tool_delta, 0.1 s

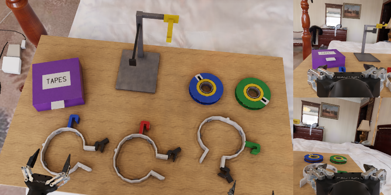R 303 844 139, 32 9 94, 94 -12 -31, 101. L -281 869 243, 20 14 97, 98 -8 -19, 101. Camera 1072, 0 90 44, 100 0 0

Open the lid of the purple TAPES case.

L499498506498499508460
